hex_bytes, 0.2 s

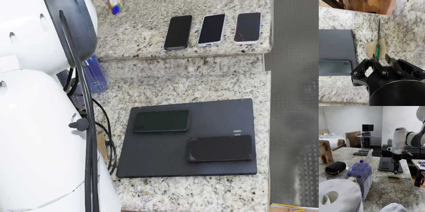R -407 710 655, 0 100 0, -99 0 13, 43. Camera 789, -17 69 70, 97 24 0

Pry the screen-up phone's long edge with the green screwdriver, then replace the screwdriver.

7E97FF87D800800800805
